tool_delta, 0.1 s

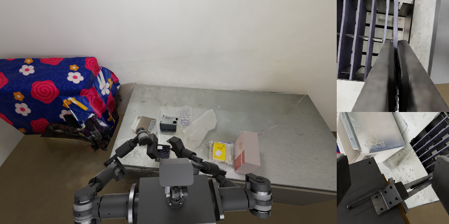R 19 1002 496, -46 66 59, 41 75 -52, 59. L -66 1132 488, 34 94 -8, 0 -8 -100, 1. Camera 1246, 0 79 62, 100 0 0

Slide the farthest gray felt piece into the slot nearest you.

R500500500500500500499 L496505510505497514499
